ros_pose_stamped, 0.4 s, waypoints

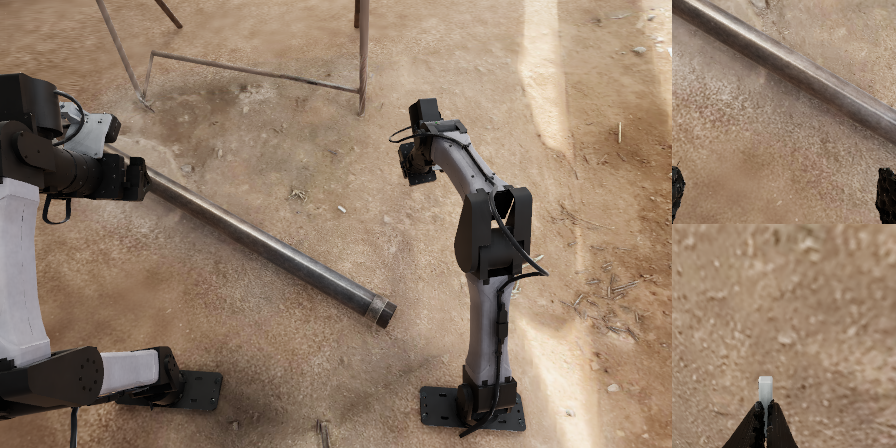R 532 -187 60, 37 7 -93, -88 -29 -37, 5. L 275 350 312, 50 3 -87, 4 -100 -1, 94. Camera -83 -30 822, 51 2 -86, 6 -100 1
right_pose: {position: {x: 0.5318, y: -0.1866, z: 0.0601}, orientation: {x: -0.791, y: 0.581, z: -0.129, w: 0.139}}
right_gripper: {position: 0.0045}
left_pose: {position: {x: 0.2747, y: 0.3501, z: 0.3115}, orientation: {x: -0.966, y: -0.018, z: -0.257, w: 0.009}}
left_gripper: {position: 0.0940}

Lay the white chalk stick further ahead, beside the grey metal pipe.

right_pose: {position: {x: 0.5500, y: -0.1895, z: 0.0401}, orientation: {x: -0.794, y: 0.573, z: -0.136, w: 0.150}}
right_gripper: {position: 0.0000}
